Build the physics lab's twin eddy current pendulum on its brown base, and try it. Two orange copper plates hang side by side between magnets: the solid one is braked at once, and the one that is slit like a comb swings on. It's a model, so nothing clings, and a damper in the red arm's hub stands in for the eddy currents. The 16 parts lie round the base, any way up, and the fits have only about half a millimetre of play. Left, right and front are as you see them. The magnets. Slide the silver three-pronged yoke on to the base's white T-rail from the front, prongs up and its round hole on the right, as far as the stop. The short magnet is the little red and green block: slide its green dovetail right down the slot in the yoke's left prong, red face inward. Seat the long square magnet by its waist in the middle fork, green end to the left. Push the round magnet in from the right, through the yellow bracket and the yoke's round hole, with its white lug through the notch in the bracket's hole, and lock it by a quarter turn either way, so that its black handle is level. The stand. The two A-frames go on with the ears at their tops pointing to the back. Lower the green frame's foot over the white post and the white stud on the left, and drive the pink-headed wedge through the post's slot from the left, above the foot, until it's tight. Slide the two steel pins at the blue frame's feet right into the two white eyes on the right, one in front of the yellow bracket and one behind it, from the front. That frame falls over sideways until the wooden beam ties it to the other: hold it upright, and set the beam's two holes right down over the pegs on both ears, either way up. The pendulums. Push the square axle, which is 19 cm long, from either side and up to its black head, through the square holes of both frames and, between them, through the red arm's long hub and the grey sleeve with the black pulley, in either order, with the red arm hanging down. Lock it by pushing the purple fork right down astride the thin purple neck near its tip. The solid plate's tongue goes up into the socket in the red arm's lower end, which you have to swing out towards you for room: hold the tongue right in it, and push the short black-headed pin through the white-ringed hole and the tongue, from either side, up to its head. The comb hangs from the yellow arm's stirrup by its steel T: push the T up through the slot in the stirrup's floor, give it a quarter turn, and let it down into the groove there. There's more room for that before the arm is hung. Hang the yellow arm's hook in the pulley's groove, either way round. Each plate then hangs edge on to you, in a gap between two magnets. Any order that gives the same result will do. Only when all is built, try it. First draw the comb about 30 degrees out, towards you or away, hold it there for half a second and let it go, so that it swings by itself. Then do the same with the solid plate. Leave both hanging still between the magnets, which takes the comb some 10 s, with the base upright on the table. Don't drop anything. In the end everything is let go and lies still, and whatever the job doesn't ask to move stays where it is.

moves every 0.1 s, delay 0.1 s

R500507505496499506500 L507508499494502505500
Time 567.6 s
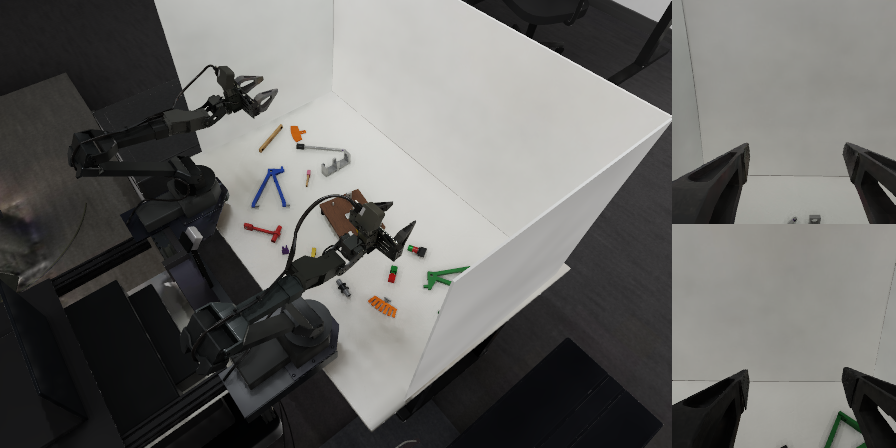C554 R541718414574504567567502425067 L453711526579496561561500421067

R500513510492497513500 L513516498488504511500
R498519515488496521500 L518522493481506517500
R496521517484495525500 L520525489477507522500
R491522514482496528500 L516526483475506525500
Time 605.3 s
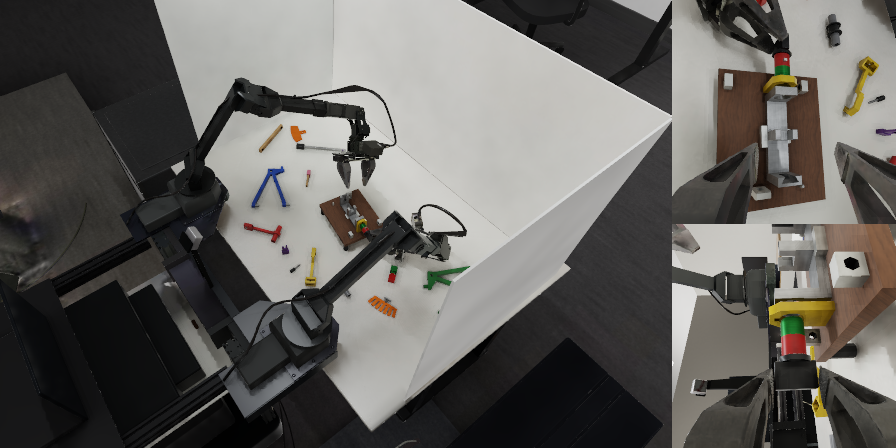C554 R527790446405505530505600499032 L516770476501577436413469462054

hold
R501500500
R501500500
R501500502
R500500503
R500500504
R499500505
R499501504
R499501504
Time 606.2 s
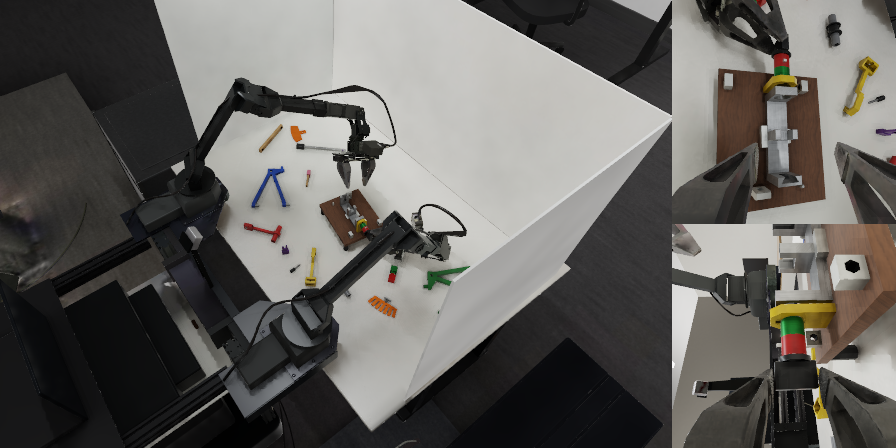C554 R527790446405505531505600498032 L516770476501577436413469462054

R500501503
R500501503
R499501503
R499501503
R500501502
hold
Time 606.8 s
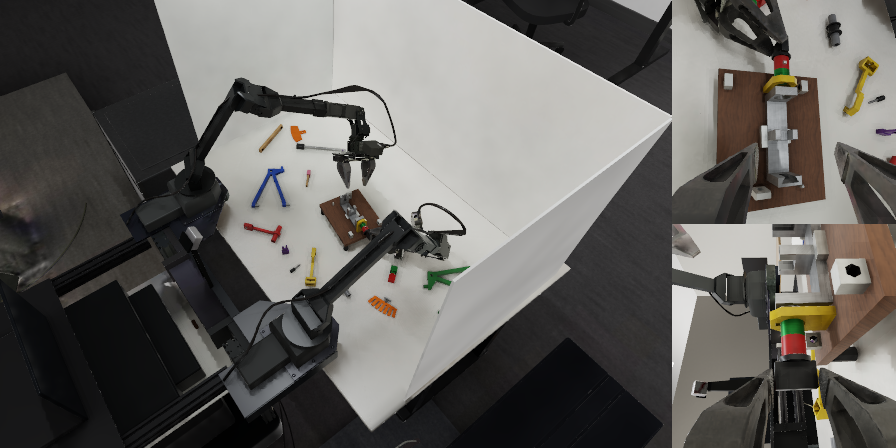C554 R527790447405506530505600498032 L516770476501577436413469462054

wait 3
R499500503
R497500505
R497501505
R497501506
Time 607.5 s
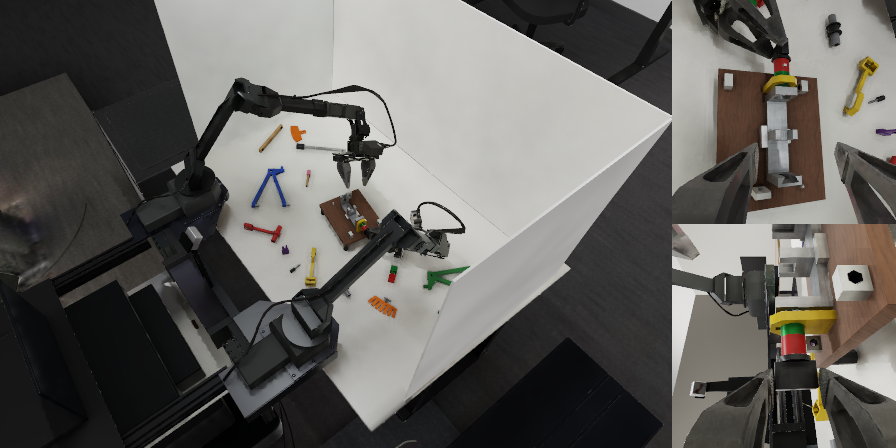C554 R526790448405506530506600499032 L516770476501577436413469462054

R496501507
R497501506
R498500504
R499501502
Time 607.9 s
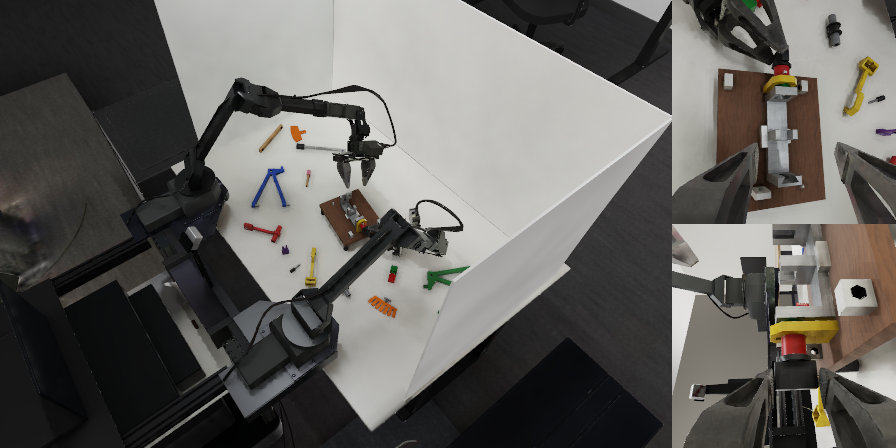C554 R525790450405506530506600499032 L516770476501577436413469462054

hold
hold
hold
hold
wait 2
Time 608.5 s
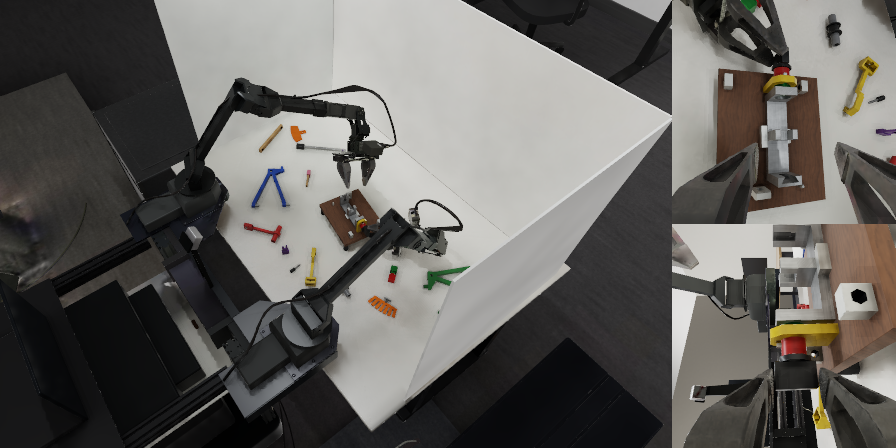C554 R525790450405505530505600499032 L516770476501577436413469462054

hold
R498501502
R498500505
R497500506
R497500506500499499490
R497500507
R497500506
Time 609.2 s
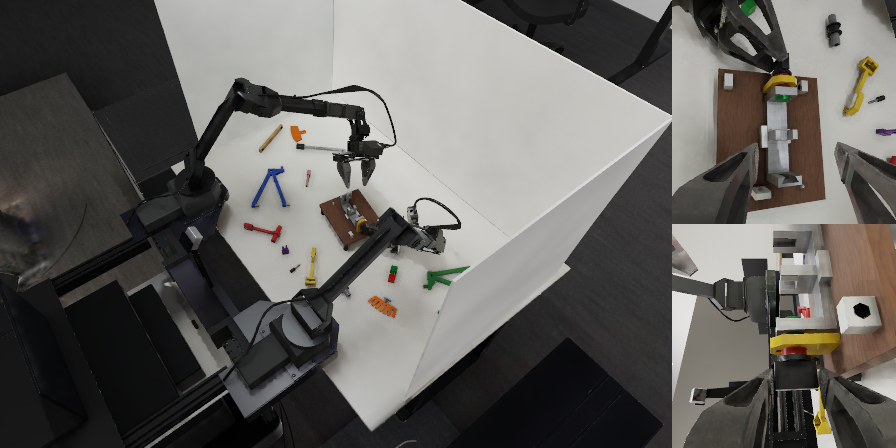C554 R524790452405505530505600499032 L516770476501577436413469462054

R498500504
hold
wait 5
R500500501504500493490
R499500500507501486490
